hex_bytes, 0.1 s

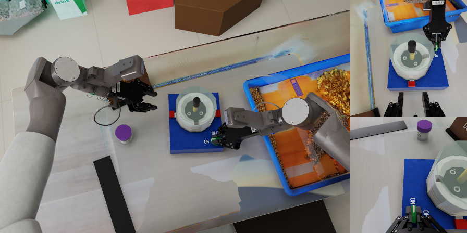R 120 913 281, -73 68 -6, -7 0 100, 9. L -63 821 365, 77 64 1, 2 0 -100, 33. Camera 985, 0 93 36, 100 0 0

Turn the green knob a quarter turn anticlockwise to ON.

8087E780681281080FFFF800800800800800800859
